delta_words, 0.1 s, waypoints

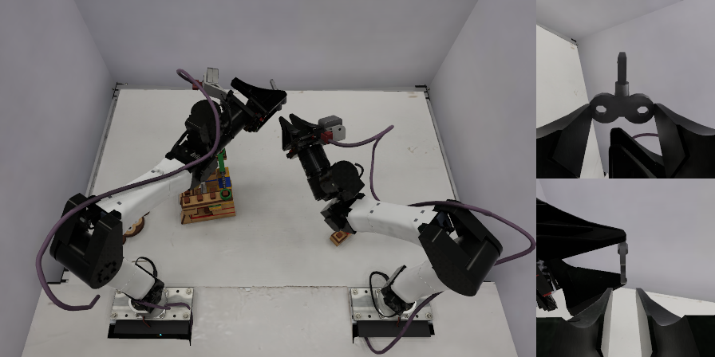R 53 643 518, -37 -34 87, 89 14 43, 24. L 21 622 557, 61 -2 80, 26 -94 -22, 65. Camera 965, 1 87 49, 100 -1 0

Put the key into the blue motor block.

R left 7 up 4 away 11 tipaway 0 open 1 L left 1 down 1 tipaway 0 close 41
